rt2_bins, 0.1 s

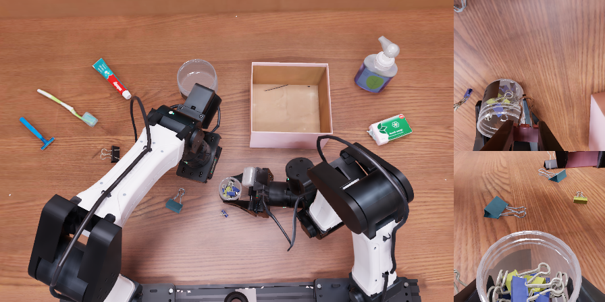R 235 21 31, 17 94 -30, 98 -18 -1, 50. L 273 66 101, 0 -25 -97, 94 -32 8, 17. Camera 25 32 908, 33 0 -94, -3 -100 -1

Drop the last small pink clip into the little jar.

0 128 128 128 128 128 128 130 125 120 126 121 129 130 223
